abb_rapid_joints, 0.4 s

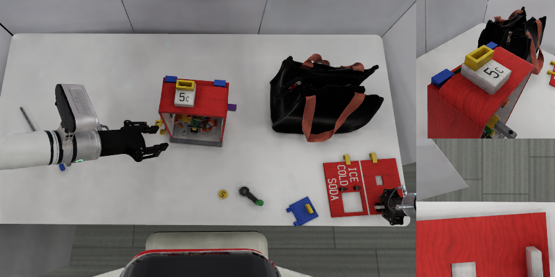R joints 13 53 -154 -80 92 34 91, 174 -472 23, 3 0 -100, -100 -6 -3, 10. L joints -13 -77 105 106 -96 -59 33, 315 102 232, 24 -72 -64, -86 -47 21, 42. Camera 147 -11 866, 25 0 -97, -1 -100 0
T_ROB_R: MoveAbsJ [13.2,52.5,-154.3,-80.1,91.9,34.3,91.5], vmax, fine, tool0;
T_ROB_R: g_MoveTo 9.9;
T_ROB_L: MoveAbsJ [-12.8,-77.1,104.8,106.0,-95.9,-58.9,32.7], vmax, fine, tool0;
T_ROB_L: g_MoveTo 41.9;

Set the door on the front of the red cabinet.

T_ROB_R: MoveAbsJ [13.2,52.1,-154.3,-80.7,91.8,34.4,91.7], vmax, fine, tool0;
T_ROB_R: g_MoveTo 0.0;
T_ROB_L: g_MoveTo 42.6;
